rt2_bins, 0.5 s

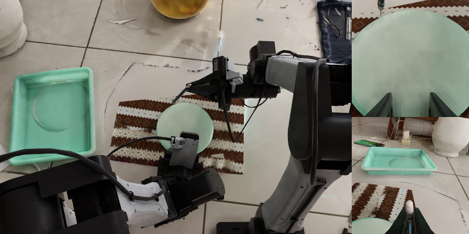R 330 -47 128, 4 99 -13, 99 -2 12, 7. L 212 -25 19, 82 -9 -57, -14 -99 -3, 34. Camera 3 1 718, 39 -1 -92, -1 -100 1

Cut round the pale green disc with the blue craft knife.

0 131 111 128 130 138 113 255 128 128 128 128 128 128 165
